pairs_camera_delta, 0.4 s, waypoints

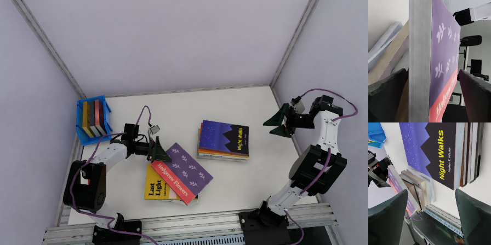R 369 18 883, -64 -5 77, 62 56 55, 63. L -71 162 891, 97 15 20, 23 -29 -93, 68. Camera 976, -2 -54 -84

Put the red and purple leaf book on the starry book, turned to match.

R: position x=-1 y=+4 z=+5 rotation rx=-2.0 ry=-0.8 rz=+0.7 grip=-1 | L: position x=-3 y=-15 z=-9 rotation rx=-1.9 ry=+1.2 rz=-3.0 grip=-48
